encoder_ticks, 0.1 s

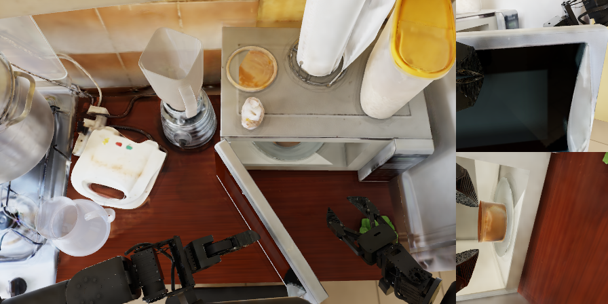R joints -31 -99 89 -136 124 19 24, 343 -258 163, 78 37 -51, -44 90 -3, 53. L joints -20 68 -59 -149 -47 4 -27, 258 -41 234, 29 -84 -46, -16 43 -89, 0. Camera 164 22 1084, 33 -1 -94, -3 -100 0
1697,921,3060,506,3456,2263,2317,53,1819,2819,1375,354,1514,2089,1739,0

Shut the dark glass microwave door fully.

1727,864,3109,521,3490,2352,2291,69,1805,2749,1364,375,1490,2108,1697,0
